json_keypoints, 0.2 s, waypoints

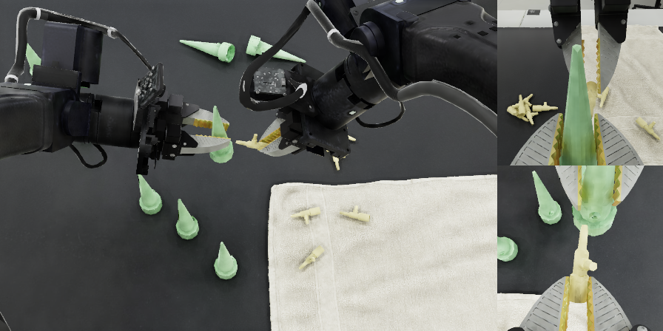R 320 -28 156, -3 62 -78, 100 1 -2, 8. L 332 34 166, -3 -97 -25, -100 3 1, 17. Camera -15 1 716, 48 0 -88, -4 -100 -2
{"right": {"points": [323.3, -102.8, 250.0, 306.1, -28.3, 156.4, 334.5, -28.0, 155.7]}, "left": {"points": [335.3, 149.9, 196.3, 313.4, 34.3, 166.6, 350.1, 33.3, 166.1]}}

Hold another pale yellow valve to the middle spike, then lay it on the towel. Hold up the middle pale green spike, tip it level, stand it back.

{"right": {"points": [332.6, -94.5, 247.7, 318.5, -26.1, 149.5, 338.5, -25.4, 149.2]}, "left": {"points": [335.4, 149.9, 196.3, 321.7, 34.1, 166.4, 341.7, 33.5, 166.2]}}
